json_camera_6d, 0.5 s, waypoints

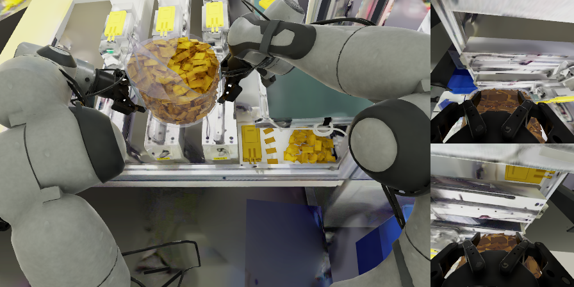R 9 -170 941, -50 46 74, 9 87 -48, 88. L -226 -145 934, 77 22 60, -12 -87 47, 88. Camera 1558, -9 -52 -85
{"right": {"position": [0.009, -0.170, 0.941], "rotation": [0.861, 0.171, 0.478, 0.093, 0.873, -0.479], "gripper": 0.088}, "left": {"position": [-0.226, -0.145, 0.934], "rotation": [-0.630, 0.434, 0.644, -0.123, -0.875, 0.469], "gripper": 0.088}}

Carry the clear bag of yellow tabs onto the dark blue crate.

{"right": {"position": [-0.100, -0.104, 0.825], "rotation": [0.802, 0.116, 0.586, 0.237, 0.839, -0.490], "gripper": 0.088}, "left": {"position": [-0.246, -0.060, 0.801], "rotation": [-0.556, 0.527, 0.643, -0.233, -0.841, 0.488], "gripper": 0.088}}
